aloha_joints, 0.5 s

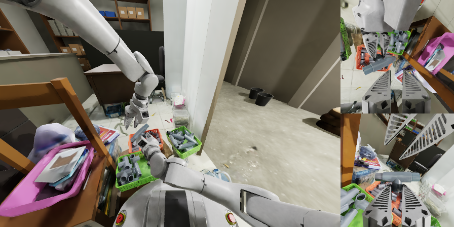R joints -29 -16 -69 -117 12 -51 -34, 519 203 259, 83 45 -32, 55 -68 49, 35. L joints -94 10 157 -107 -30 2 -59, 499 262 365, 15 44 -89, -61 74 27, 42. Base. Camera 40 23 759, 84 0 -55, 0 -100 0
[-1.643, 0.172, 2.735, -1.871, -0.520, 0.032, -1.028, 0.35, -0.509, -0.284, -1.200, -2.034, 0.218, -0.894, -0.595, 0.29, 0.000, 0.000, 0.000]

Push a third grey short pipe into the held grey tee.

[-1.649, 0.252, 2.744, -1.943, -0.594, 0.252, -0.982, 0.36, -0.579, -0.376, -1.023, -2.103, 0.337, -0.842, -0.553, 0.00, 0.000, 0.000, 0.001]
